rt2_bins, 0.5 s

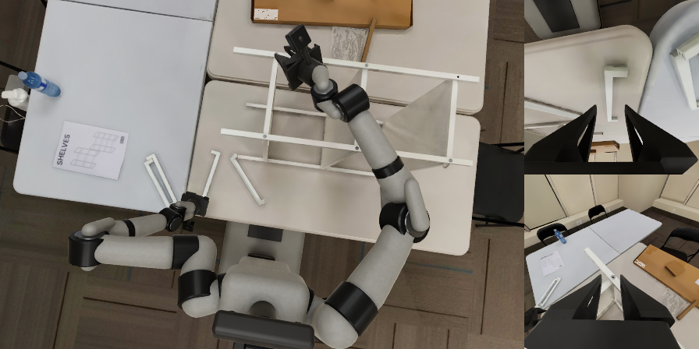R 603 47 555, 55 68 -48, 77 -64 -3, 30. L 202 290 70, 35 -3 -94, 14 99 2, 44. Camera 227 38 1309, 8 2 -100, 15 -99 0

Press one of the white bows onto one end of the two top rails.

0 128 128 128 128 128 128 169 125 127 126 128 128 128 129
